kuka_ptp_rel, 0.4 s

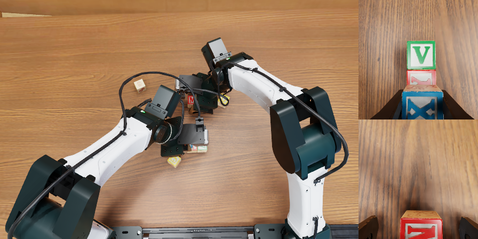R joints 23 129 93 -42 -28 -64, 401 3 22, -1 50 -86, 100 -1 -1, 69. L joints -29 98 55 -32 26 58, 254 22 52, -1 -50 -87, -100 1 0, 29. Camera 68 36 788, 33 1 -94, -2 -100 -2

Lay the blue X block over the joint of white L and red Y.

R: PTP_REL {A1 0.08, A2 -0.25, A3 -0.68, A4 0.79, A5 0.11, A6 0.08}
R: GRIP(28.7)
L: PTP_REL {A1 0.18, A2 0.06, A3 -0.21, A4 0.16, A5 0.01, A6 0.17}
L: GRIP(64.6)
